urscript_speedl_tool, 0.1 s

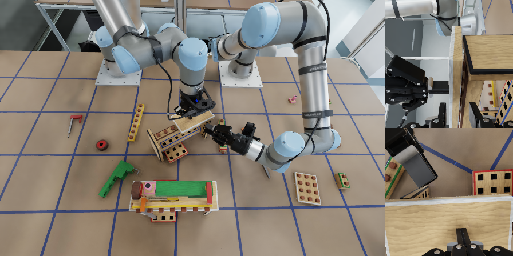R 16 614 408, 0 100 0, -86 0 -51, 0. L 90 635 363, -89 0 46, 0 100 1, 30. Camera 809, 4 87 50, 100 -4 0

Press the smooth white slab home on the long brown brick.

speedl(in_tool([0.001, 0.000, 0.009, 0.00, 0.00, 0.00]), a=5) # right
rq_move(255) # right
speedl(in_tool([0.000, 0.000, 0.000, 0.00, 0.00, 0.00]), a=5) # left
rq_move(169) # left
